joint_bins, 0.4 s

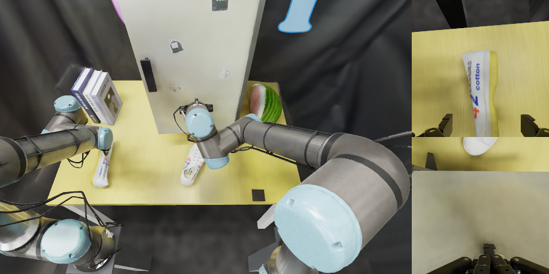R joints 126 -78 118 -175 -112 20, 501 16 346, 76 8 -65, -11 99 0, 0. L joints 83 -83 132 -133 -90 -2, 392 469 134, -10 2 -99, 9 100 1, 87. Camera -97 -23 1053, 54 0 -84, 1 -100 1

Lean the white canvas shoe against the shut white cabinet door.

129 133 121 134 122 135 0 128 128 128 128 128 128 255
